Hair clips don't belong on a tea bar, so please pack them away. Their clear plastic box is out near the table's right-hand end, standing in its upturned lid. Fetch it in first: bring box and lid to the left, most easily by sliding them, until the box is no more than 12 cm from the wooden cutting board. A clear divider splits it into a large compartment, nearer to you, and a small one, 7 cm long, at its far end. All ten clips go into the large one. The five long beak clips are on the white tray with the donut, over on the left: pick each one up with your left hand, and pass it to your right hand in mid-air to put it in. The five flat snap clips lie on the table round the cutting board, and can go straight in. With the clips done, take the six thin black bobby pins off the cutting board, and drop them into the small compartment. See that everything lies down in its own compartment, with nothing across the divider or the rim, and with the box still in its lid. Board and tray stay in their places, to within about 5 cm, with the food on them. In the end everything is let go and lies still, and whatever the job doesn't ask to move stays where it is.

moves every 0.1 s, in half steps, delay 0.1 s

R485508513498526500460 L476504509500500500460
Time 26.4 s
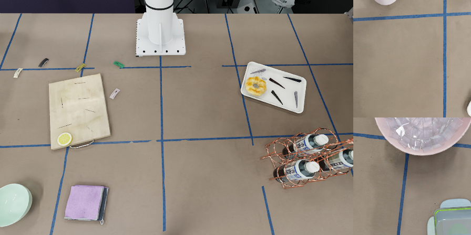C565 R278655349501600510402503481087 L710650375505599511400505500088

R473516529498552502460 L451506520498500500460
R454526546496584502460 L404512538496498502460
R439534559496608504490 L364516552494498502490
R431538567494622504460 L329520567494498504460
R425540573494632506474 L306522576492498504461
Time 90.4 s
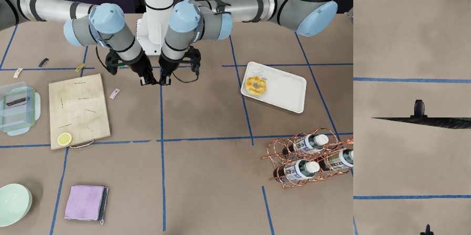C565 R484667368534594501495500600007 L493667369478598499504500400019

R346496489500496500493 L658480507498514494500
R306498487500494500493 L698472515499526488500
R280500488500492500493 L723466520499538484500
R266500488500490498493 L739462525497546480500
R258502487500490498493 L747460527497552478500
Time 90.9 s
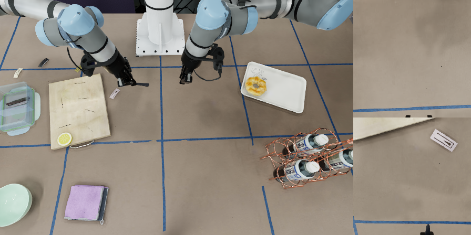C565 R461667366534594502493500600007 L516664371482598501495500400024

R254502487500488498493 L747460527495552478500
R252502487500488500493 L745460529495554478500
R252502487500488500493 L725462526493548480500
R252502489500488500493 L703464523493544482500
R252502489500488500493 L665470519495536486500
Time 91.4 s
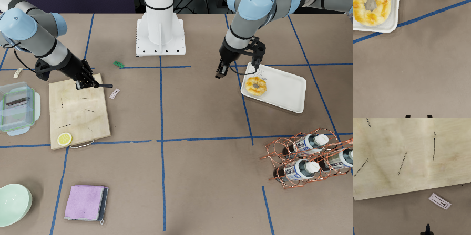C565 R424668364534594504488500599007 L552659375494600502468500405024

R250502489500488500493 L634476514495528488500
R250504489500490500493 L590484508496520492500
R250506489500490498493 L558488505496512494500
R250506489500490498493 L532492499498506496500
R250506489500488498493 L518494499
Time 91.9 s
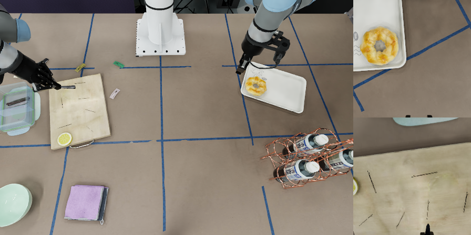C565 R387669362533594506482500598007 L570656377499600501455501411024

R250506491500488500493 L510496496
R250504491500488500493 L506498496
R254514491500488500493 L504498498
R258524491500488498493
R304562493500492498493
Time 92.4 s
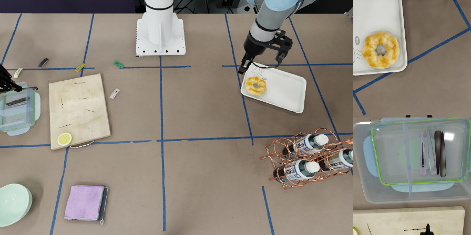C565 R349670359532594508475500597007 L572655377500600500454501411024

R348596495
R402614500
R442622499
R470608501
R486596501
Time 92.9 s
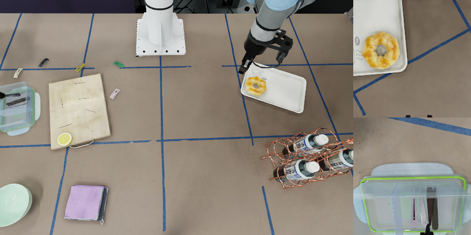C565 R328683358533594509473500596007 L572655377501600500454500411024

R494566502
R498542502
R500522502
R500510502
R500504502
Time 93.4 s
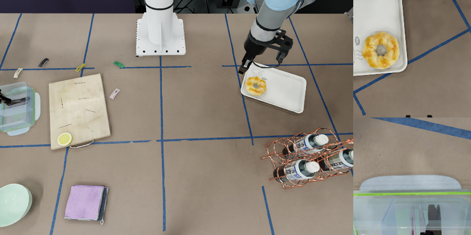C565 R326693358533594509473500596007 L572655377501600500454500411024

hold
hold
hold
hold
R500498500500500500514
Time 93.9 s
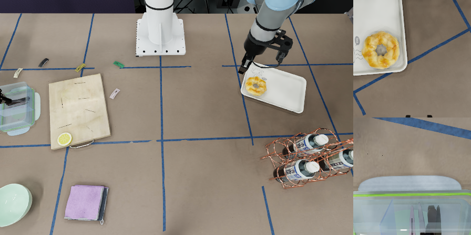C565 R326694359533594509473500596007 L572655377500600500454500411024

R500498500500500500513
R500472500500500500513
R500446500500500500513
R519408519498494508526
R540380538495488516514
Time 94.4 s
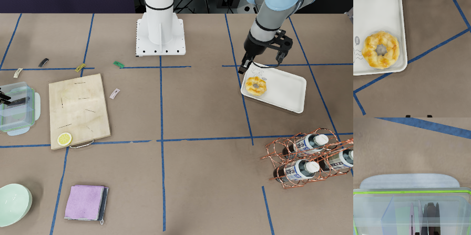C565 R327691359533594509472500596021 L572655377500600500454500411024

R581400578489474532515
R615428611484464543515
R642464638478454551509
R659488653474448555500
R667508658478446541500
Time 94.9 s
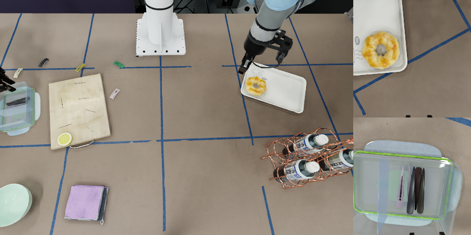C565 R339679371515599507459500591035 L572655377500600500454500411024

R673522660483446525500
R675534660489446514500
R675544662494446504500
R673550660496448500500
R669554658498448500500
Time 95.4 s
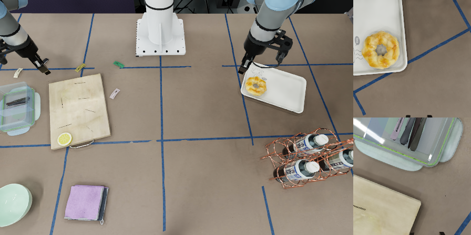C565 R365683395500600501435499576035 L572655377500600500454500411024

R644566636500456498500
R621576615500464498500
R585578580500476498500
R554578550500484500500
R529560529500492500500
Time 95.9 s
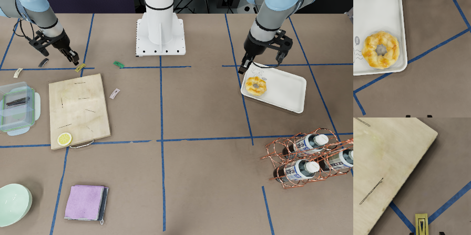C565 R385693414500600500420500560035 L572655377500600500454500411024

R517540515
R510524506
R506512502
R504506502
R502504500
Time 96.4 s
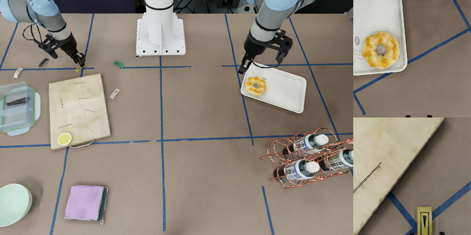C565 R388699416500600500419500558035 L572655377500600500454501411024

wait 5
R500500500
R500502500
R500504500
R500506500
R500508500
R500508500
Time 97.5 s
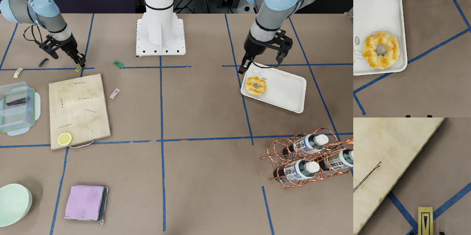C565 R388700416500600500419500558035 L572655377500600500454501411024

R500508500
R500508500
R500508500
R500508500500502500500
R500506500
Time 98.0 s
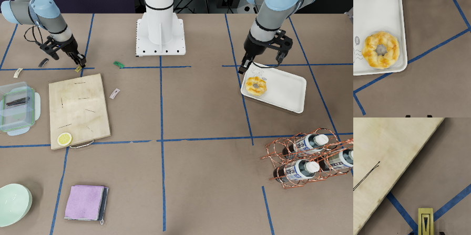C565 R388701416500600500419500558035 L572655377500600500454501411024

R500506500
R500504500
R500504500
hold
R502504502
R502504502
hold
R500502500
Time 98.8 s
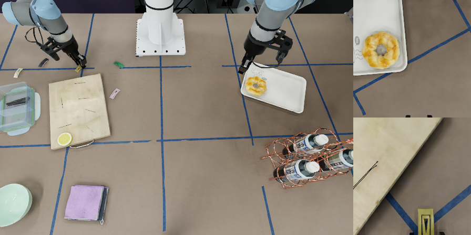C565 R388702416500600500419500559035 L572655377500600500454501411024

R500502500
R500502500
R500502500
R500504500
hold
hold
R500502500
R500502500
R500504500
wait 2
R500502500
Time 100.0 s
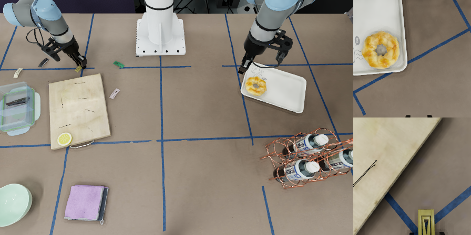C565 R388703416500600500419500559035 L572655377500600500454501411024

R500502500
R500504500
hold
R500500500
hold
R500498500
R498496500
R498494500
R498492500
R498492500
R496494500
R496496500
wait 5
